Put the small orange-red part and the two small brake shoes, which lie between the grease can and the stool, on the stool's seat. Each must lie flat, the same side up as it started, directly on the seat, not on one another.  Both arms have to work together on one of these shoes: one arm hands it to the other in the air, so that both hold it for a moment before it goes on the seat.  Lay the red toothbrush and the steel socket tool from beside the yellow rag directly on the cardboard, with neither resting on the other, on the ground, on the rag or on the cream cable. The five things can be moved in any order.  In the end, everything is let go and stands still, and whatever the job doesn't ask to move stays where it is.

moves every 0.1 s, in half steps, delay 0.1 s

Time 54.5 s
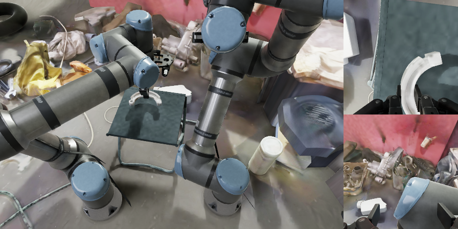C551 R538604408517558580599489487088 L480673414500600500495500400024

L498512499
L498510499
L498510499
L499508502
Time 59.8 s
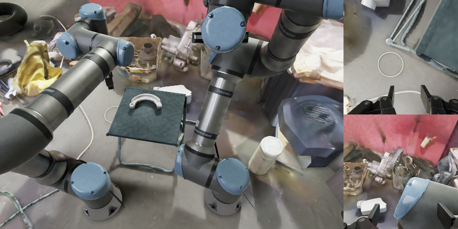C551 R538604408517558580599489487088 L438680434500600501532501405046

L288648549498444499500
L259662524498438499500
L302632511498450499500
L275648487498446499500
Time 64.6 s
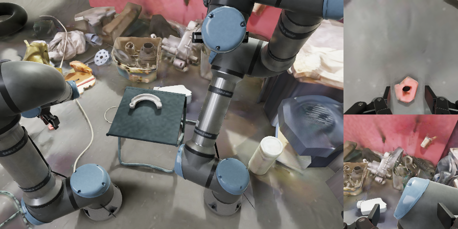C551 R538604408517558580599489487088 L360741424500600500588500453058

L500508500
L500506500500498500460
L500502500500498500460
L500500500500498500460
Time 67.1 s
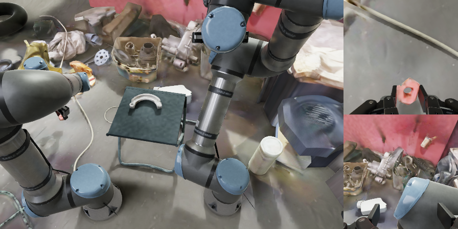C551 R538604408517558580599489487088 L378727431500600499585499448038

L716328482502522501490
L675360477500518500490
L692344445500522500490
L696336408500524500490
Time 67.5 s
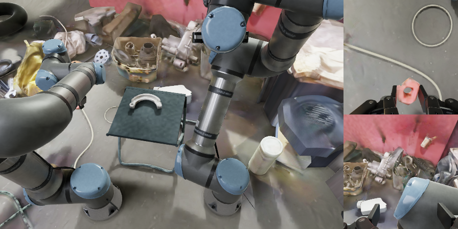C551 R538604408517558580599489487088 L402708431500600500581500441038

L655368418500520500490
L656362383502522501490
L640366351502524501490
L624366320502526501490
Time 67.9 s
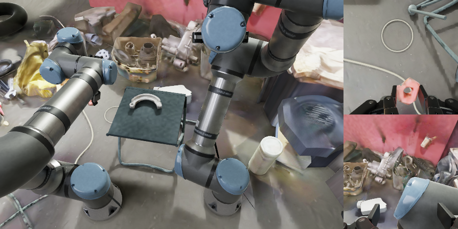C551 R538604408517558580599489487088 L423691420500600499575500434038

L588396352500522500490
L561408342500522500490
L532424343501522498490
L513434343501522498490
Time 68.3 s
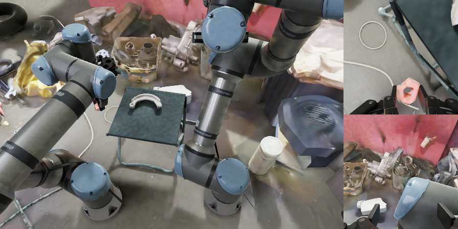C551 R538604408517558580599489487088 L435677401500600499568500427038

L495448353501520498490
L483462376500516500490
L479474409500512500490
L482484442500508500490
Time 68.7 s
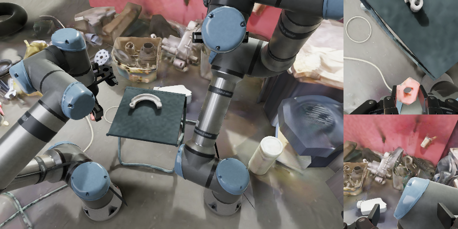C551 R538604408517558580599489487088 L436671383500600500562500421038

L488490467
L494494482
L498496492
L499498497
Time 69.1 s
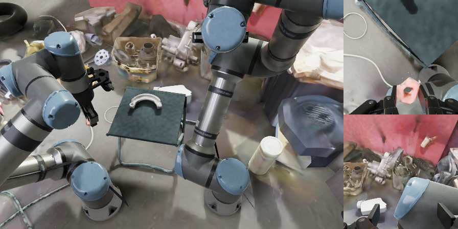C551 R538604408517558580599489487088 L435669378500600499560500420038

hold
L526502511501508498490
L588516529501528498490
L650528539501546498490
L666536535500550500490
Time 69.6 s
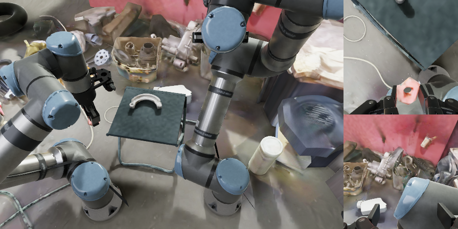C551 R538604408517558580599489487088 L438670379500600500556500417038

L636530524500540500490
L591520512500528500490
L550512503500516500490
L525506501500508500490
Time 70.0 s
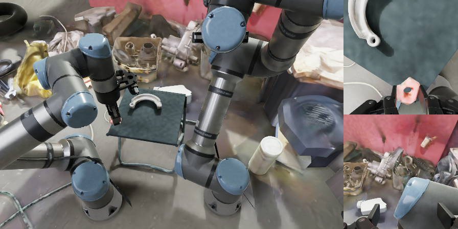C551 R538604408517558580599489487088 L455673383500600500541500409038

L512502500
L504500500
hold
hold
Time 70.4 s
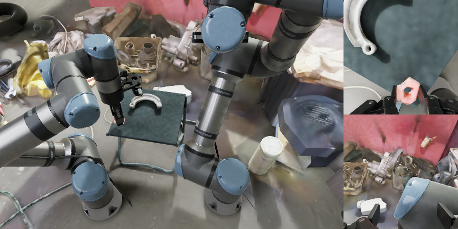C551 R538604408517558580599489487088 L457674383500600500539500408038

L500504500
L500506500
L500508500
L500510500
L500510500
L500510500
L500508500
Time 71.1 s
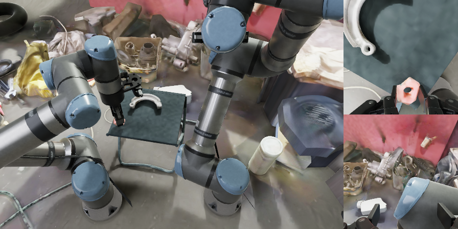C551 R538604408517558580599489487088 L457675383500600500539500408038

L500508500
L500508500
L500508500
L500506500
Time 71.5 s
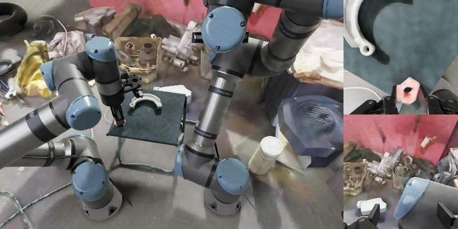C551 R538604408517558580599489487088 L457676383500600500539500408038

L500506500
L500506500
L500508500
L500506500
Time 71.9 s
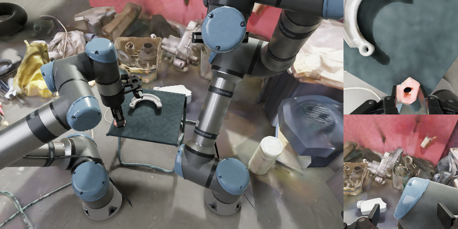C551 R538604408517558580599489487088 L457677383500600500539500408038

L500506500
L500506500
L500504500500500500519
L500504500500500500519
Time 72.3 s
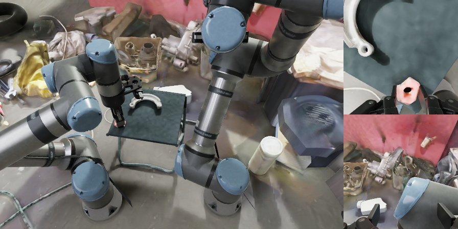C551 R538604408517558580599489487088 L457678383500600500539500408038

L500502500500500500519
L500502500500500500519
L500500500500500500519
hold
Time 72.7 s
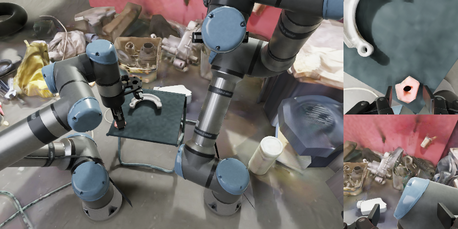C551 R538604408517558580599489487088 L457678383500600500539500408054

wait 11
L482490506
L443466516500496500500
L404442522499492502500
L393436520499490502500
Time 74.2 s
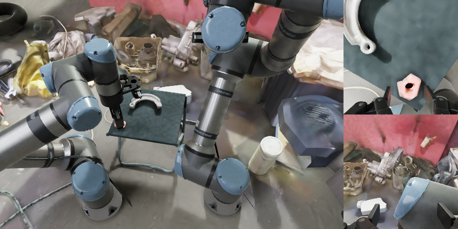C551 R538604408517558580599489487088 L455677384500600500539500408057

L413448514499492502500
L441466508
L467482503
L485490502
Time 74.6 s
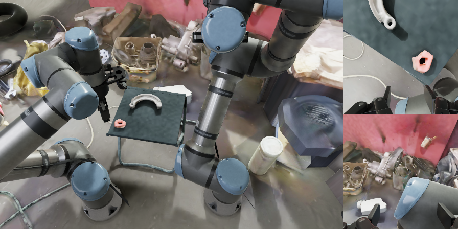C551 R538604408517558580599489487088 L444670386499600499542500409057

L492496502
L497498501
hold
L500500504500496500500
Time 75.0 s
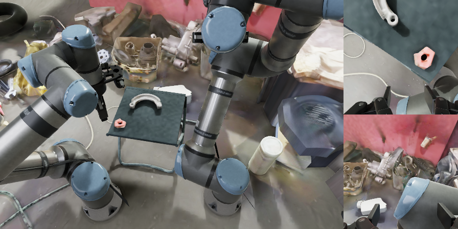C551 R538604408517558580599489487088 L443669386499600499543500410057

L497498512500490500500
L496496526497476501500
L494496543494462501500
L489496564492444502500
L478500585489428503500
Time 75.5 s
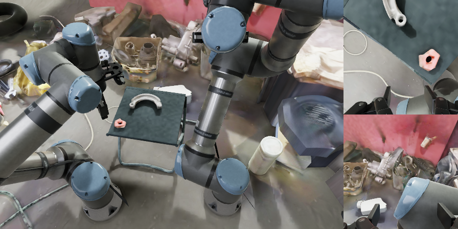C551 R538604408517558580599489487088 L442669389499600498550499413057

L462506606486414503500
L440516627485402502500
L413530644482390503500
L381548657482380503500
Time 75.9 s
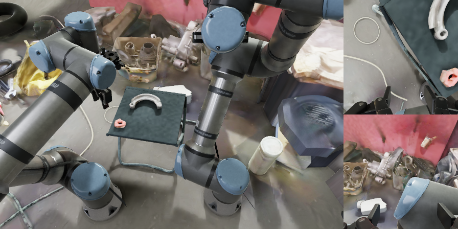C551 R538604408517558580599489487088 L438669400499600492576495435057

L343566661480372502500
L306588657478368501500
L337574618483398501500
L309590602482396498500
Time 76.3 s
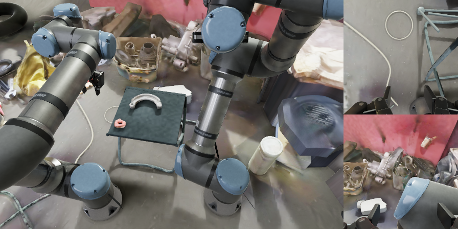C551 R538604408517558580599489487088 L422676419504599485598493482057

L278608583482392498500
L319590559485414498500
L284610544485406498500
L260628522483400497500
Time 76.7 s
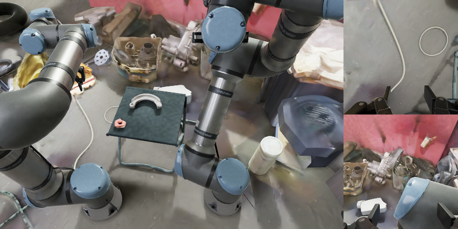C551 R538604408517558580599489487088 L399687430512597481597493524057

L303604509485422498500
L278624489484414495500
L268636464484412495500
L315612465489430495500
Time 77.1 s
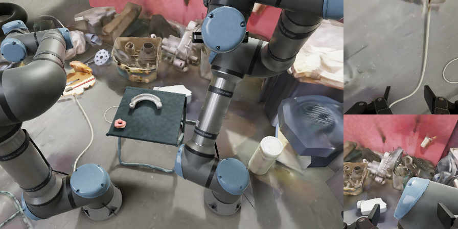C551 R538604408517558580599489487088 L373701432521596481582494557057

L304624444487426494500
L307628427487426494500
L310634412487424494500
L323630406487430494500
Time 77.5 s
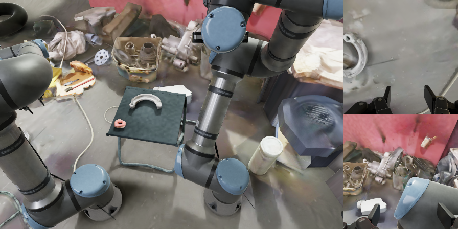C551 R538604408517558580599489487088 L349716426529594483559496580057

L351614410489440495500
L392586428493456496500
L429558451495470497500
L460534470497482498500
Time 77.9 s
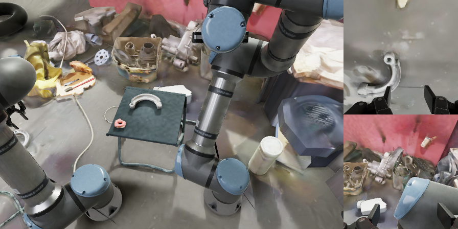C551 R538604408517558580599489487088 L331729416534593487537499593057

L479518485498490499500
L490508494
L495504497
hold
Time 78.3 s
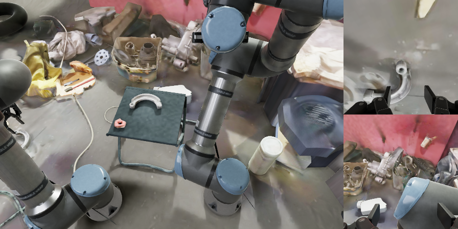C551 R538604408517558580599489487088 L327732413536593488532500595057

hold
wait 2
L501508498500502500489
L503514499500502500489
L506518499500502500489
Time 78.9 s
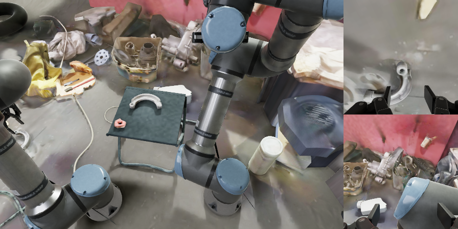C551 R538604408517558580599489487088 L327733413536593488531500595057

L506522499
L506522499
L506520499
L506518499
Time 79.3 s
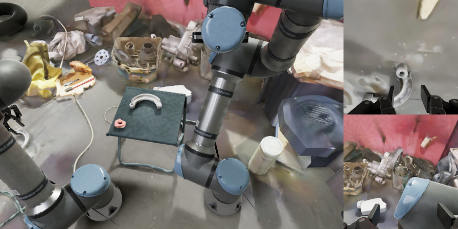C551 R538604408517558580599489487088 L327735413536593488532500595046

L506518499
L506516499
L506516499
L506514499500502500500
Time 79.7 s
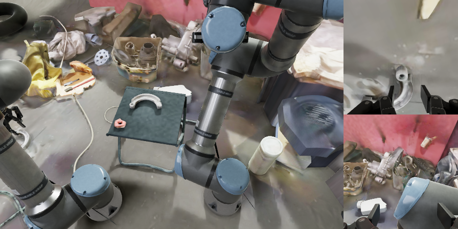C551 R538604408517558580599489487088 L327737413536593488532500595046

L504512498
L504512498
L504510498
L506510499
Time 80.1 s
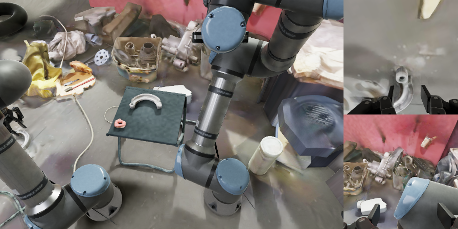C551 R538604408517558580599489487088 L328738413535593488532500595046

L506510499
L506510499
L506508499
L506508499
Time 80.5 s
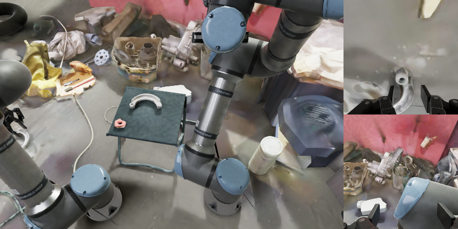C551 R538604408517558580599489487088 L328739413535593488532500595046

L506508499
L506508499
L506508499
L506508499
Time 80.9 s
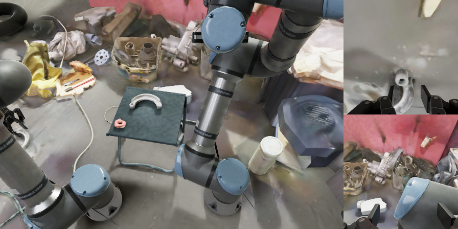C551 R538604408517558580599489487088 L328740413535593488532500595046

L506506499
L504506498500502500460
L503504499500502500460
L503502499498502499460
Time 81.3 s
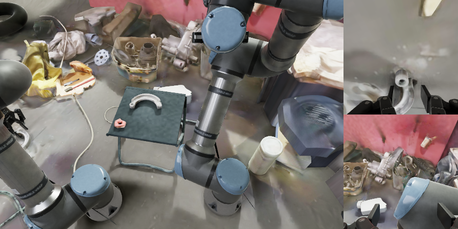C551 R538604408517558580599489487088 L329741413535593488532500595046

hold
L503502499498500499464
L502500501500500500476
L502500501500500500476
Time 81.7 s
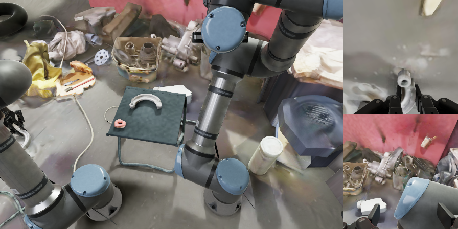C551 R538604408517558580599489487088 L329741413536593488533500595024

L502500501500500500476
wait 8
L505496503
L519482514499500502490
L542460535497498505490
L570430558496498507490
L602402578495496511490
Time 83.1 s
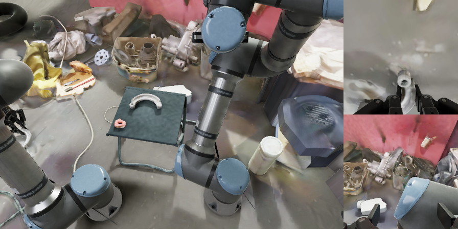C551 R538604408517558580599489487088 L331739415535593487532501595024

L638376593493496515490
L671354600494494517490
L643382577496494514490
L667370573496494514490
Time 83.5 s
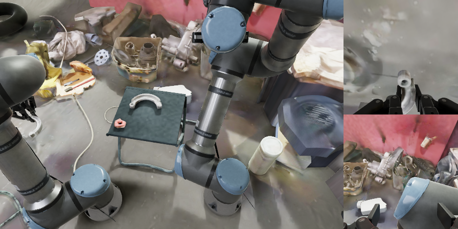C551 R538604408517558580599489487088 L346726425530594485531505595024

L692360563497492517490
L729342553498490518490
L687372536499492516490
L705366519500492514490
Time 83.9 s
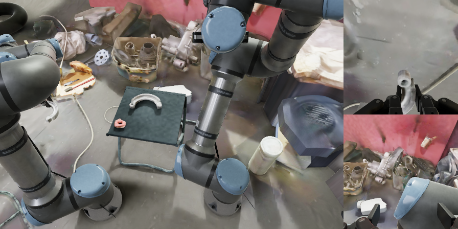C551 R538604408517558580599489487088 L369709434525596485527508596024

L719364497502490515490
L675392491503492511490
L695384471504490512490
L703384447504490512490
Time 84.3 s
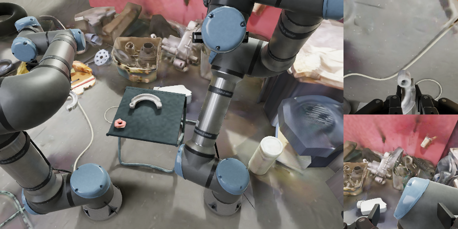C551 R538604408517558580599489487088 L393694435519597486523510597024

L717378423507488511490
L670404432505490510490
L663410413506490509490
L652418397506490506490
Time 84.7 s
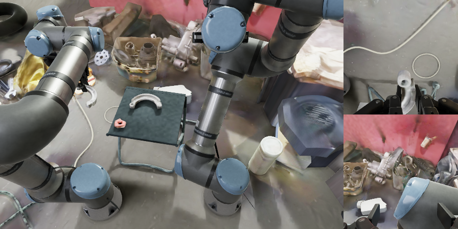C551 R538604408517558580599489487088 L417680428515598488519509598024

L648420380507488504490
L638426369508488503490
L620436365506488501490
L598448370507488500490
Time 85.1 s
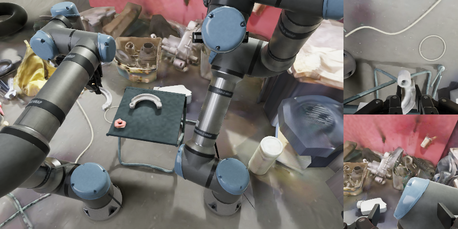C551 R538604408517558580599489487088 L435671415513599492514507599024

L574460381506490499490
L555470397506490499490
L537480417504492498490
L525488440503494499490
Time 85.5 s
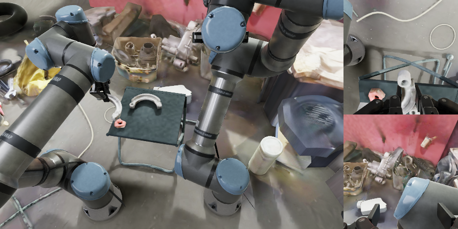C551 R538604408517558580599489487088 L446665400514599495510504599024

L513492464
L507496478
L502498489
L500498496
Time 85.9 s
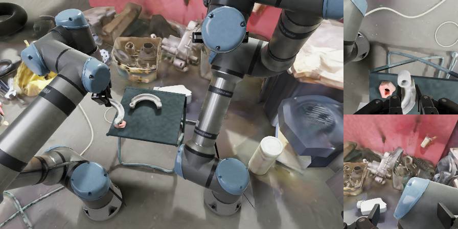C551 R538604408517558580599489487088 L448664395514599496508503600024

hold
hold
L504498500
L515500502504494498490
L535500505506488494490
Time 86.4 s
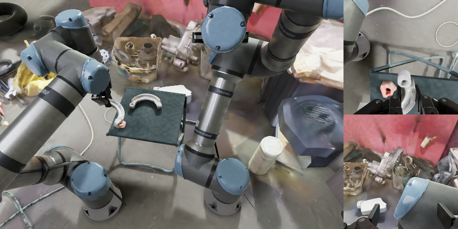C551 R538604408517558580599489487088 L448664394514599496507503600024

L555502506509478489490
L575502504511472486490
L592502501512464481490
L605500495509462478490
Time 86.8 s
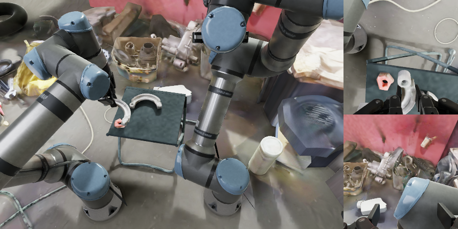C551 R538604408517558580599489487088 L454664395518598500500500600024

L611498489507460474490
L609496483505460470490
L600496480502464471490
L586496478500470474490
